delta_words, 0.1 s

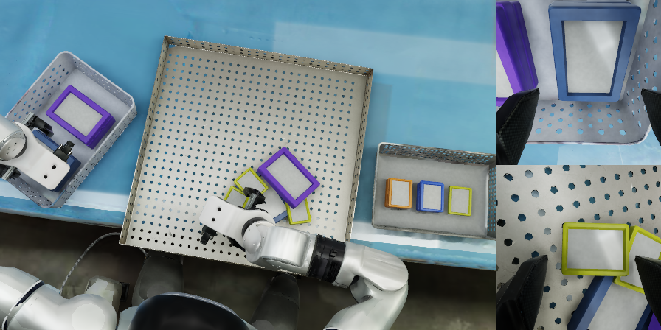R -17 940 103, -27 86 42, 43 -28 86, 67. L -371 885 192, -11 99 9, -60 0 -80, 78. Camera 966, 0 98 19, 100 0 0

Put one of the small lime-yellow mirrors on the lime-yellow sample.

R right 3 down 2 tipright 1 close 3 L right 0 tipaway 0 open 1
